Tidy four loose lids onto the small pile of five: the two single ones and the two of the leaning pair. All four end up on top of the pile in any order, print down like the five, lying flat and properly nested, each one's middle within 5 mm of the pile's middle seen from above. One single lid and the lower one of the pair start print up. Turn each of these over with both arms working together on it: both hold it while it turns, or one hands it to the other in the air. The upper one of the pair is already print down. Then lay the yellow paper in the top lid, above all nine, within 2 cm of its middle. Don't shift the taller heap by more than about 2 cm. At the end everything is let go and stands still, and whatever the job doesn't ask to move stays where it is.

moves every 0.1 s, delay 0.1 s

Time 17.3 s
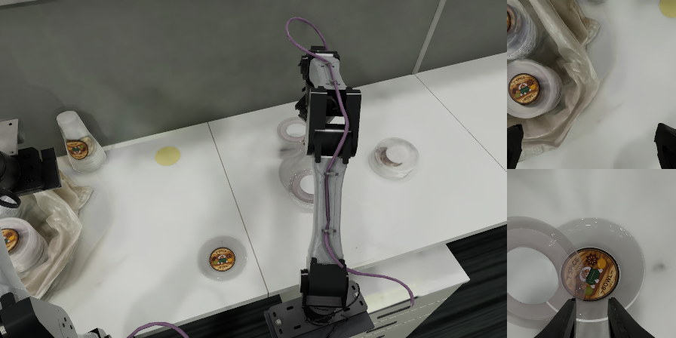C551 R543695449513598513577498436021 L399633352486589544595500531090

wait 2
R500502502
R499505502
R499506502
R498508502
R497509503
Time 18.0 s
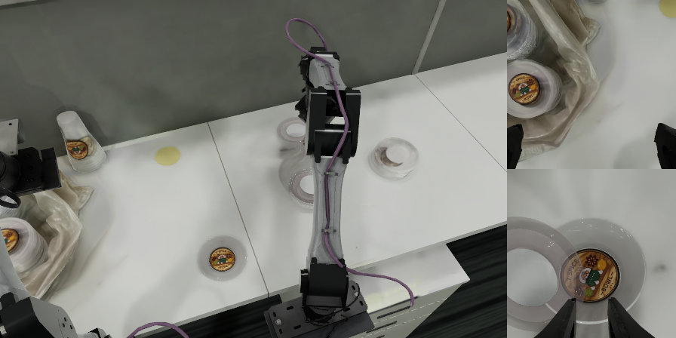C551 R543696449513598512577498436021 L399633352486589544595500531090

R497509503
R497510503
R498512502
R498512501
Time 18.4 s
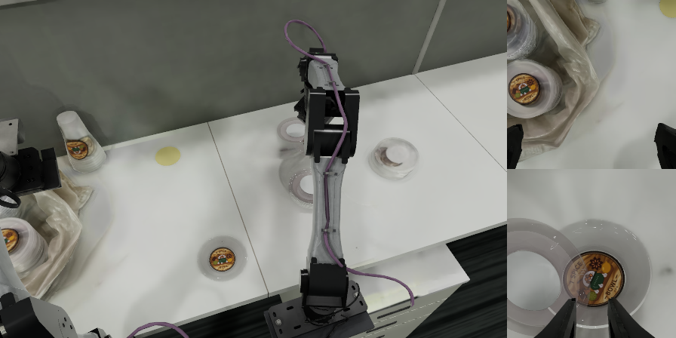C551 R542697450513598513577499436021 L399633352486589544595500531090

R498513500
R498514500
R498513500
R499514499
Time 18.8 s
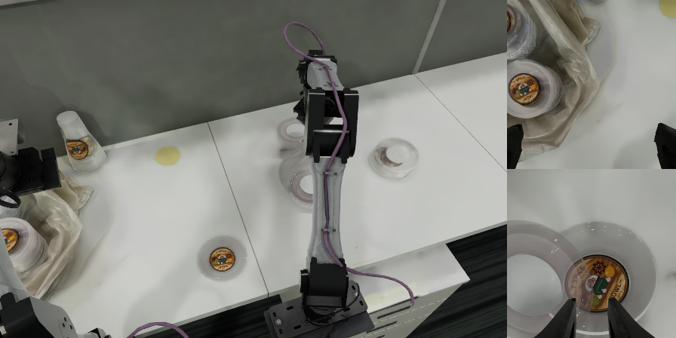C551 R542700450513598513577499436021 L399633352486589544595500531090

R499515498
R499513498
R499511499
R499510500
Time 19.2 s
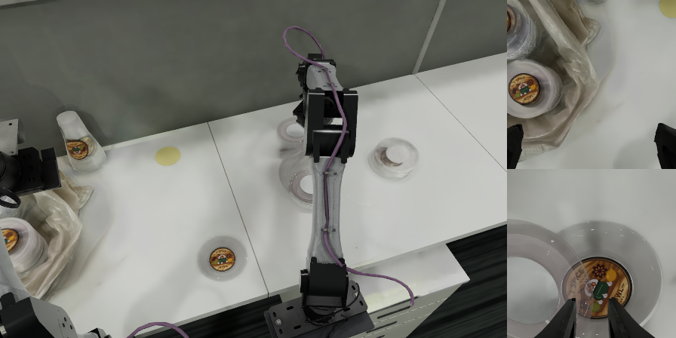C551 R542702450513598513577499436021 L399633352486589544595500531090

R499511499
R499512498
R499512498
R499512498
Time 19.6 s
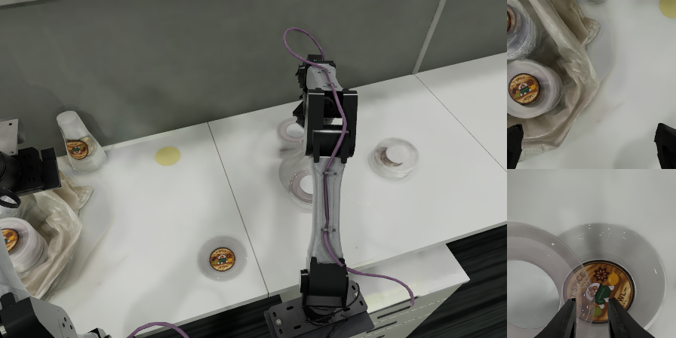C551 R542703450513598513577499436021 L399633352486589544595500531090

R499512498
R499512498
R499512498
R499511498
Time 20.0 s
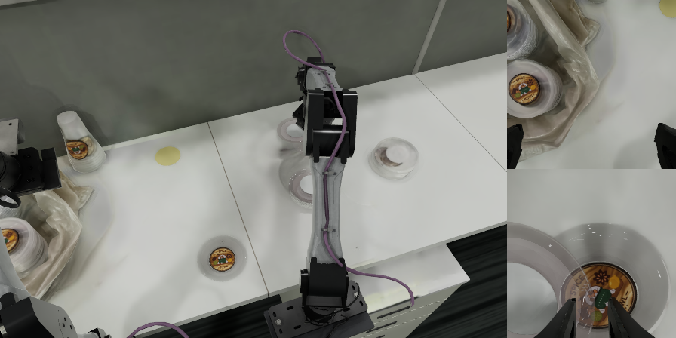C551 R542705451513598513577499436021 L399633352486589544595500531090

R499511498
R499512498
R499512498
R499512497
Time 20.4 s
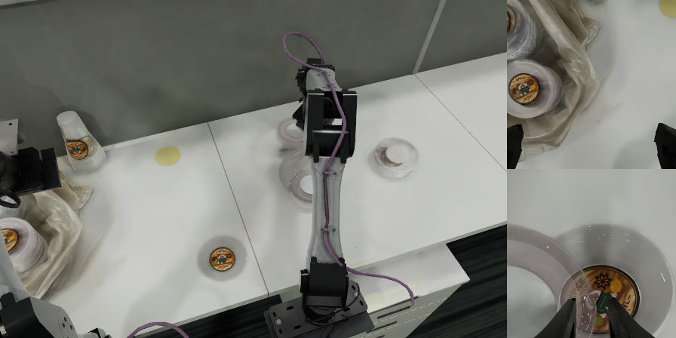C551 R542706451513598514577499436021 L399633352486589544595500531090

R499512497
R499512497
R500500500
hold
hold
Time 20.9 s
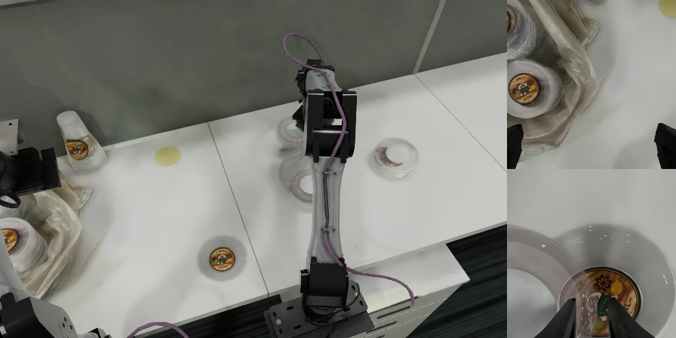C551 R542706451513598514577499436021 L399633352486589544595500531090

hold
R500501498
hold
R500501499501500500492
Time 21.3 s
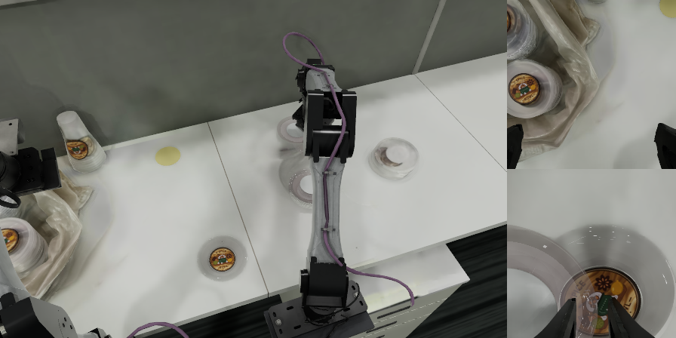C551 R542706451513598513577499436021 L399633352486589544595500531090

R500501500501500500492
R500501500501500500488
R500501499500500500490
R500501498500500500492
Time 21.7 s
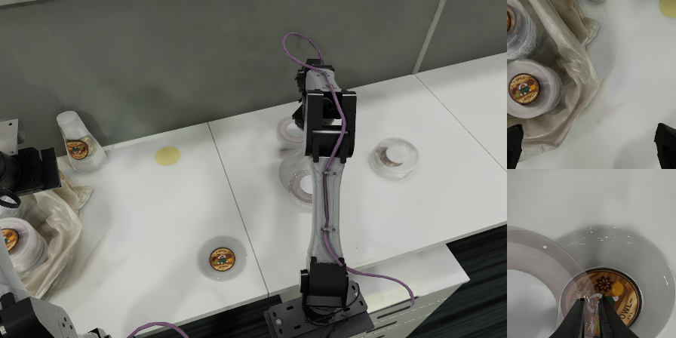C551 R542706451513598514577499436004 L399633352486589544595500531090

hold
hold
hold
hold
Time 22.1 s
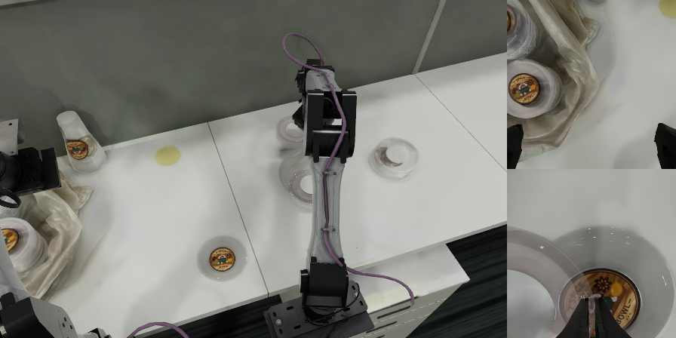C551 R542706451513598514577499436004 L399633352486589544595500531090

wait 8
R499493498 L506505501498500500500
R499485498 L512510502496501499500
R500469487499495501497 L529524502491502499500
R501453477499489501497 L542537501486501500500
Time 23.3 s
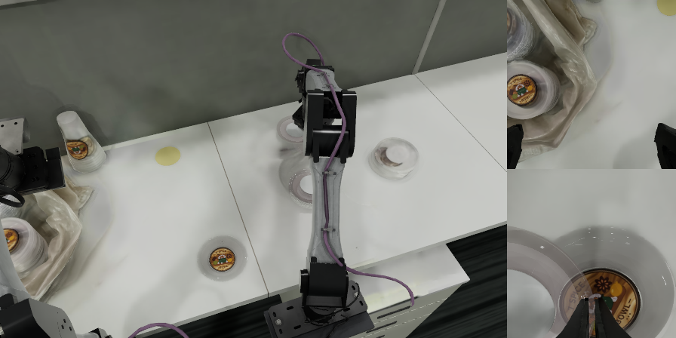C551 R542706451513598514577499436004 L403634354487590542596501528090

R503450453500478502497 L555550495482501504500
R505451438502469503497 L559554489481500509500
R507462429505465503497 L557555480483499517500
R509473433509464503497 L552552476487499524500
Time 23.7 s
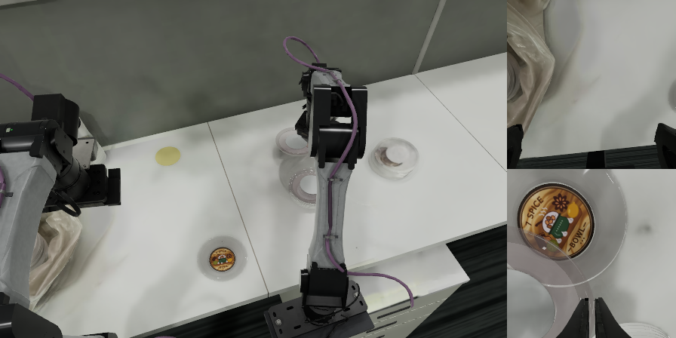C551 R543696427508599508589496455004 L427652352487596523599510513090

R507485440511466502497 L545549472494501531460
R505491445511469502497 L539546470501503536460
R504492460512475502497 L532538471512508538468
R503493470511480501497 L527531474521513539489
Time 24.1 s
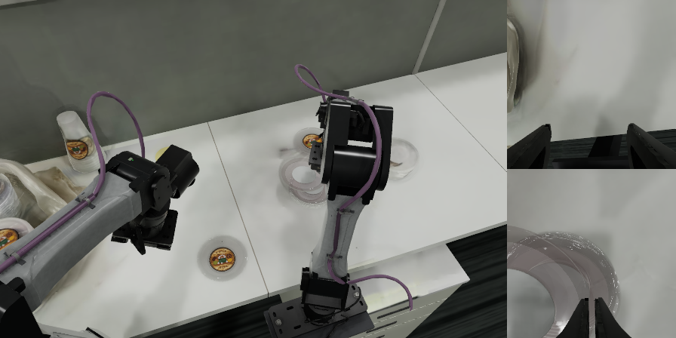C551 R546696401503599511598500480004 L447669341461590520591540494046

R502494486510485501497 L524521479529518535494
R500495495509489501497 L524515484534522531500
R500493504508493501497 L526510487537527525500
R500491508507495501497 L529507488538532521500
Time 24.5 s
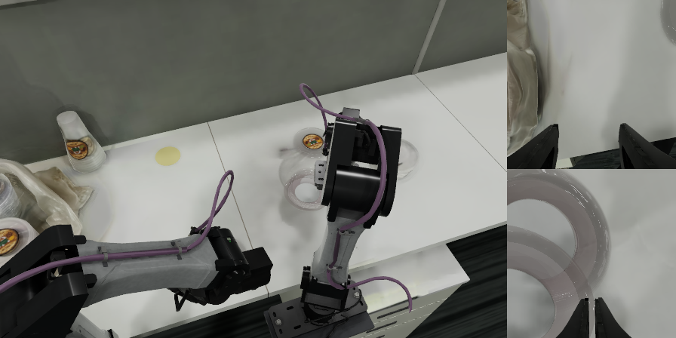C551 R547698393501599514600501491004 L459679331446565553568571483041

R500489510507497501497 L532508486536535518500
R500489510506498501497 L536509484534538516500
R499489508505499501497 L535517482530538518500
R499489508505499501497 L534524480528538520500
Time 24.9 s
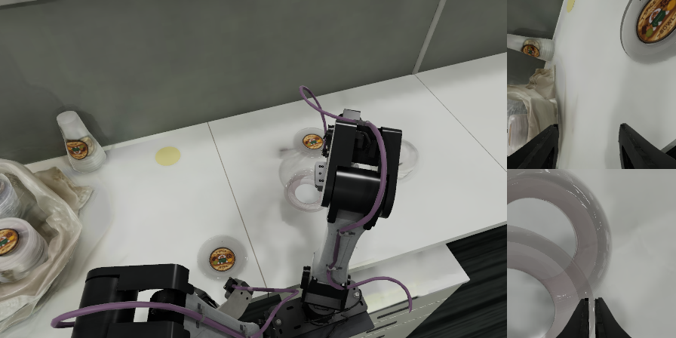C551 R547698394501599516600501492004 L471687323465534587544588484041

R499490507504499501497 L525534484523533523500
R500493506503499501497 L519541488519527524500
R500496505 L510538495514519521500
R501497504 L503533499511512519500
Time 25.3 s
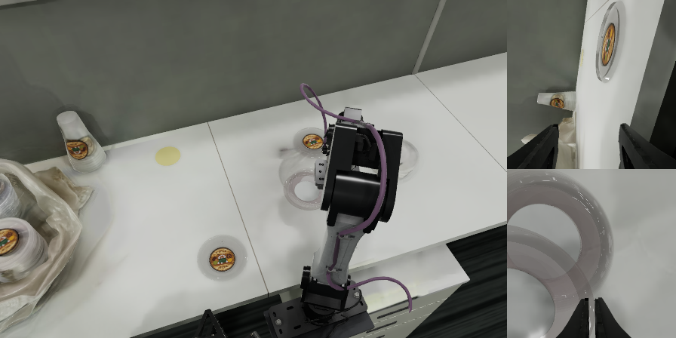C551 R546696395499598519600502493004 L476703318488508599514599493041

R501497504 L498520501508507515500
R501498502 L497511501506505512500
L498500501504504509500
L498494501504503508500
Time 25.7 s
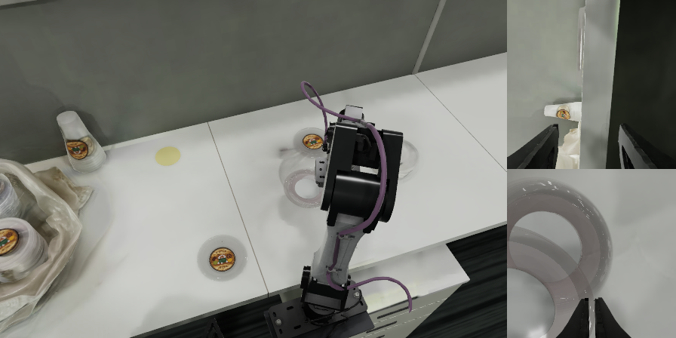C551 R547695396499598520600502494004 L476711318491503600506600497041

L498492501503502507500
L498492501503502507500
L497492501503502508500
L497492501503502508500
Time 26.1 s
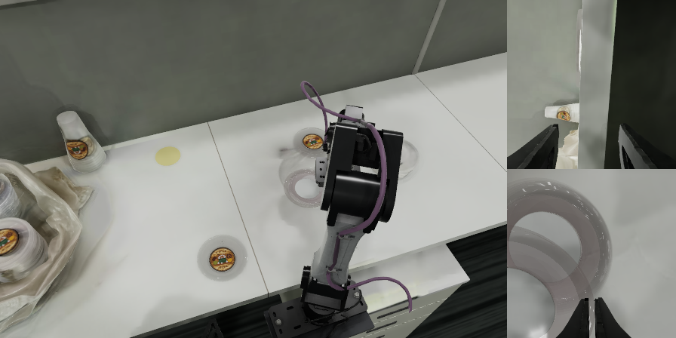C551 R547695396499598520600502494004 L476711318492503600507600497041

L497492501503501508500
L497493501503501507500
L498494500502500505500
L499496500
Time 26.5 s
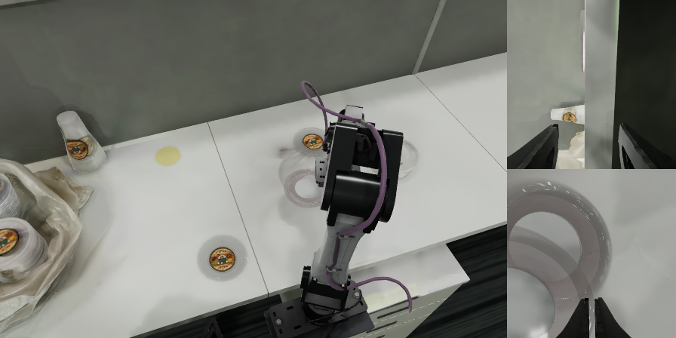C551 R547695396499598520600502494004 L476710319493501600501600500041

L500498500
hold
hold
hold
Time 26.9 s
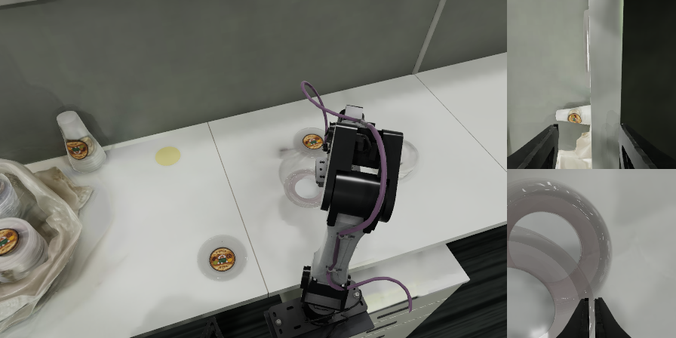C551 R547695396499598520600502494004 L476709318493500600499600500041

hold
R501501503
R503502506
R507503512
R509507515498500500498
R509512516497500500498
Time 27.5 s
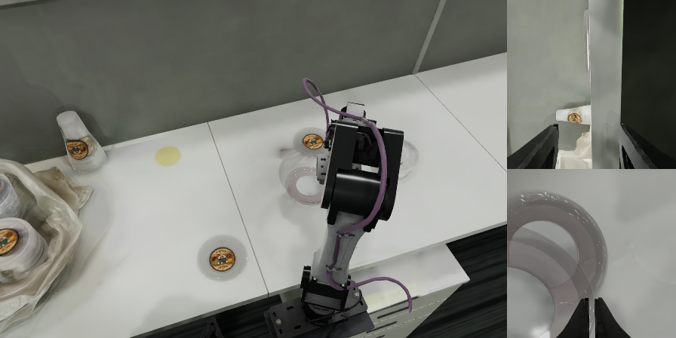C551 R548694399500598521600502493003 L476709318493500600499600500041

R508515515496500501498
R506516510497500500498
R505516507
R502514504
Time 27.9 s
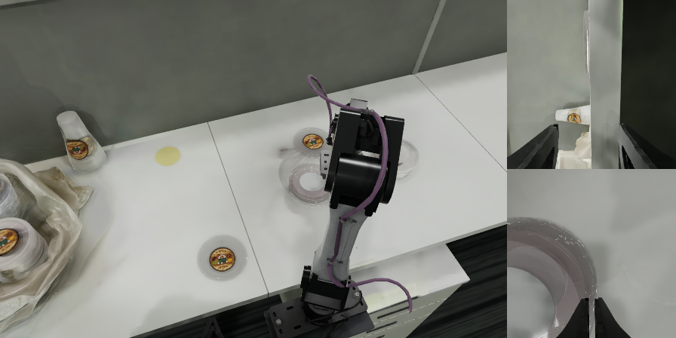C551 R550698403499598518600502493003 L476709318493500600499600500041

R502512504
R502510503
R501508502
R501508501
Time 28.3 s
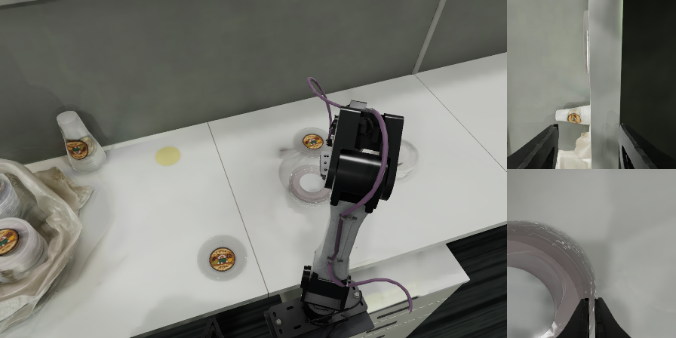C551 R551699404499598519600502493003 L476709318493500600499600500041

R501508500
R501508500
R500507500
R500505499
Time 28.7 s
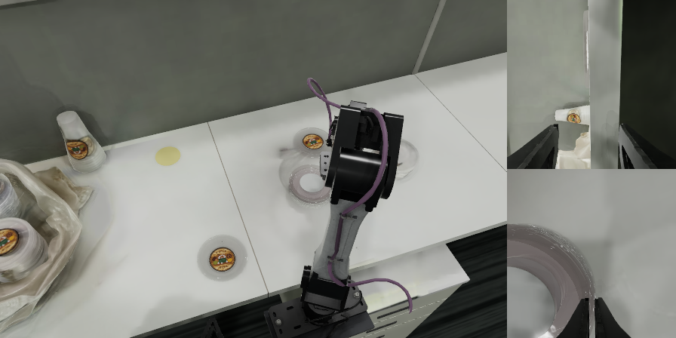C551 R551700404499598518600502493003 L476709318493500600500600500041

R500503498
R500501498
R499501498
R499501497
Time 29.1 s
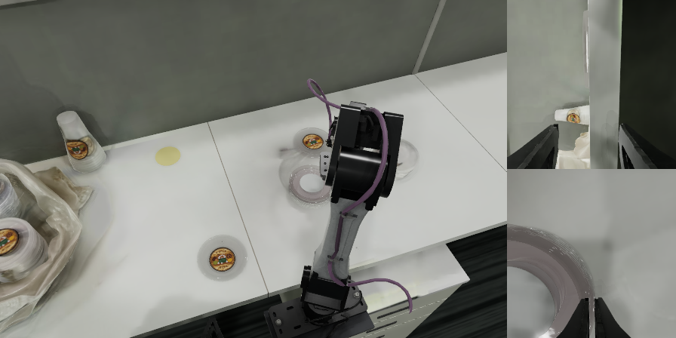C551 R551700404499598519600502493003 L476709318493500600500600500041

R499501498
R499501498
hold
hold
R500500499499500501514
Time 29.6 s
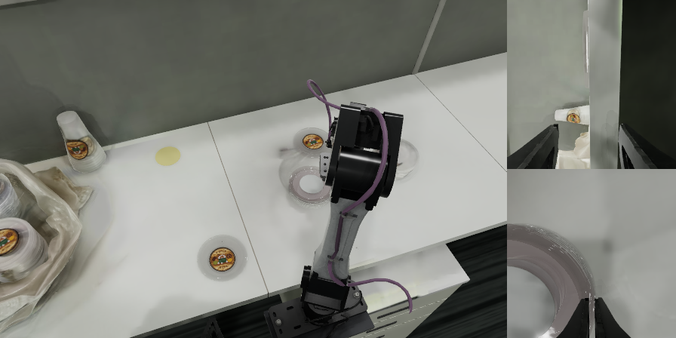C551 R551701404499598518600502493003 L476709318493500600500600500041

R500500499499500501514
R500500499499500500511
hold
hold
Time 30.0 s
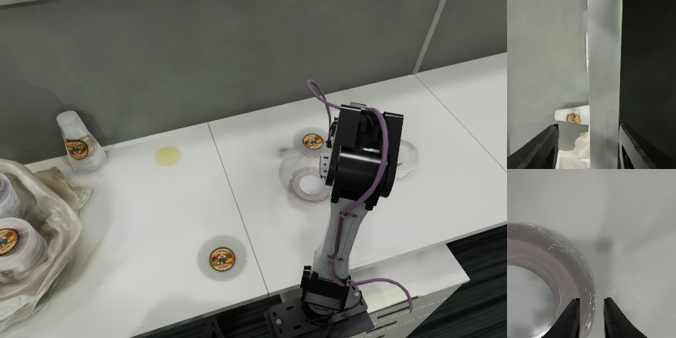C551 R551701404499598518600502493016 L476709318493500600500600500041

hold
hold
R500499502
R500498502
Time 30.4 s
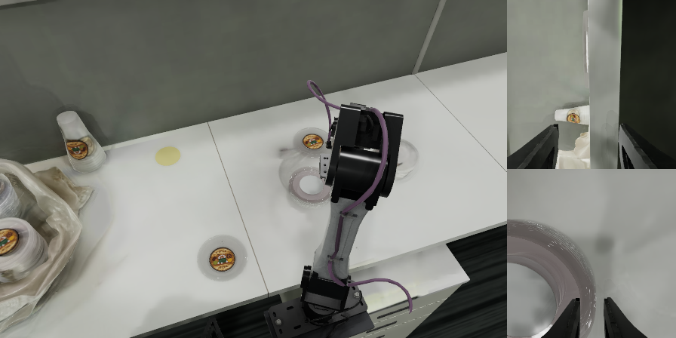C551 R551701403499599517600502493016 L476709318493500600500600500041

R500498503
R500498503
R500498503
hold
hold
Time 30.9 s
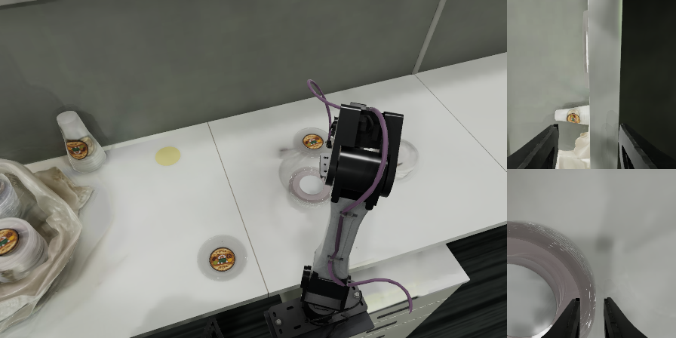C551 R551701404499599517600502493016 L476709318493500600500600500041

hold
R500493500 L500499500
R500485500
R490471494502500500500 L500498500
R479458486503501500500 L500498500
R456459471505502499540 L500498500
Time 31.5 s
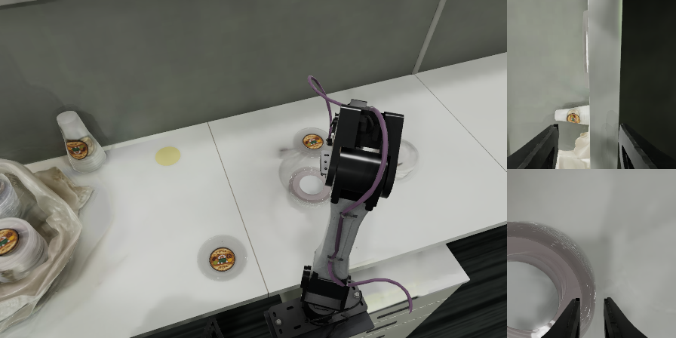C551 R550696403499598518600502493016 L476709318493500600500600500041

R437468459506503499540 L500497500
R426489447503504500540 L500497500
R428500445502507500525 L500497500
R433505449503509499516 L500497500
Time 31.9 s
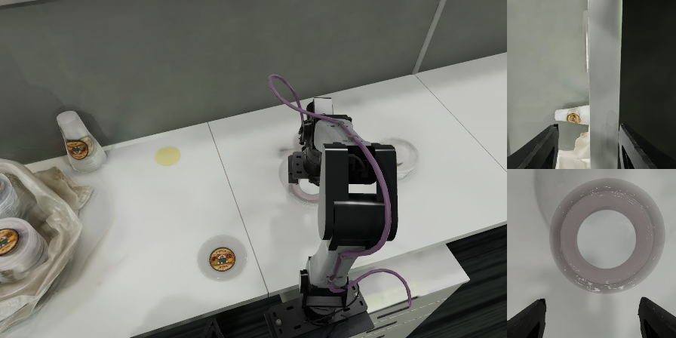C551 R526687390499597524600501498076 L476709318493500600499600500041

R435506451505511499500 L500498500
R437508453505513499500 L500498499
R439510455506515499500
R445514459506516499500
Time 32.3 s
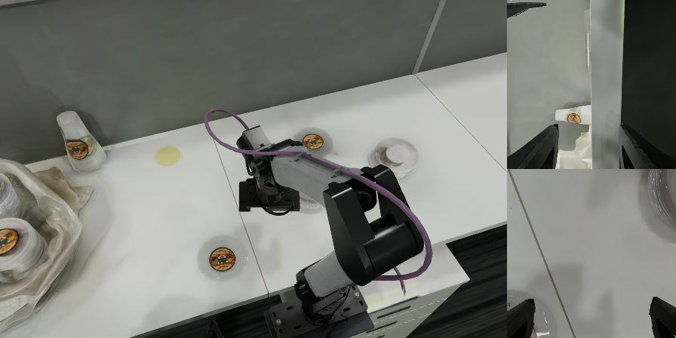C551 R500689374499596527600500501080 L476708318493500600500600500041

R451517463505516499500
R463519472505516499500
R468516482506514501500
R476509494507512503500
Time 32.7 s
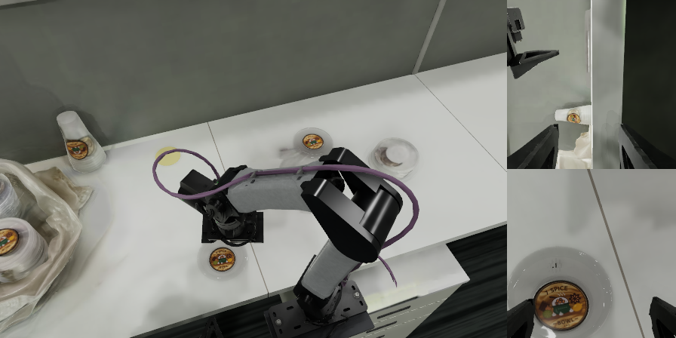C551 R485696360506596527600495496080 L476708318493500600500600500041

R482505499507510504500
R491501503506507503500
R495499505505505502500
R498497505504503501500
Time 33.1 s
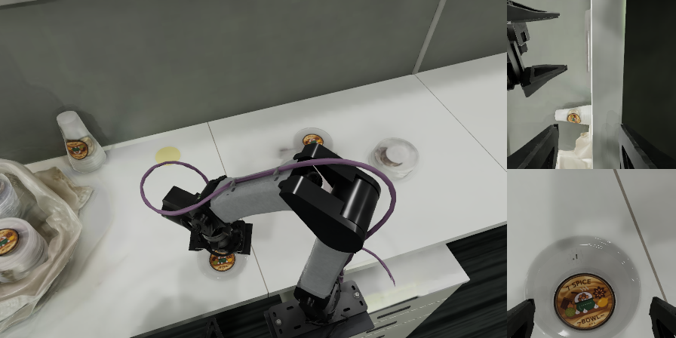C551 R481698359506596529599497489080 L476708318493500600500600500041

R499497505504502501500
R500498504504502500500
R500498504504501500500
R501498503503501500500
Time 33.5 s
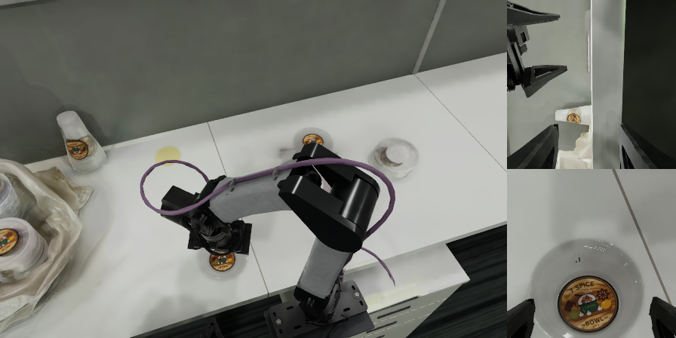C551 R481698359506595530599498487080 L476708318494500600500600500041

R501499502
hold
hold
hold
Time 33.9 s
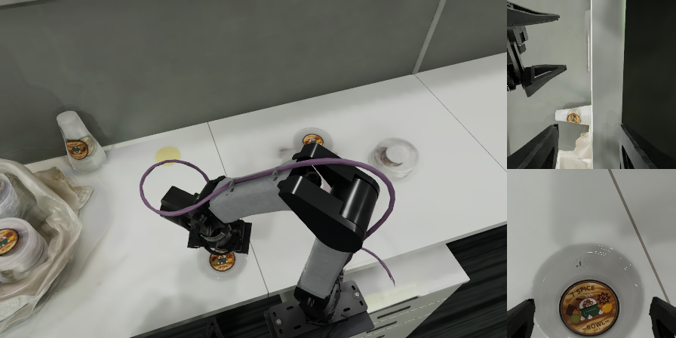C551 R481697360506595532599498487080 L476708318494500600500600500041

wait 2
R501501501
R501502504
R501505510
R501508516
R502513521
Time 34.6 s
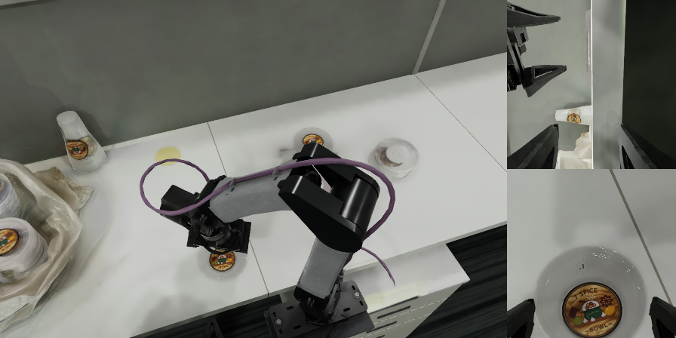C551 R480698362505594533599500486080 L476708318494500600500600500040

R501518523
R499521520
R497522517499497500500
R496521511499497501500
